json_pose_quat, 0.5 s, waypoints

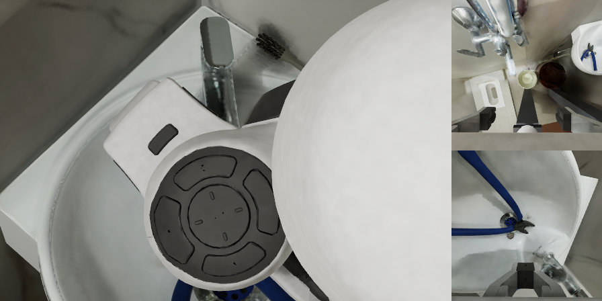R 512 -204 55, 37 -37 -85, 93 17 33, 0. L 324 254 315, -1 2 -100, -3 -100 -2, 78. Camera 207 70 771, 40 -35 -85, -64 -77 1
{"right": {"position": [0.512, -0.204, 0.055], "rotation": [0.275, 0.644, 0.713, -0.014], "gripper": 0.000}, "left": {"position": [0.324, 0.254, 0.315], "rotation": [0.009, -1.000, 0.016, 0.006], "gripper": 0.078}}

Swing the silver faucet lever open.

{"right": {"position": [0.593, -0.207, 0.118], "rotation": [0.345, 0.810, 0.472, 0.044]}}
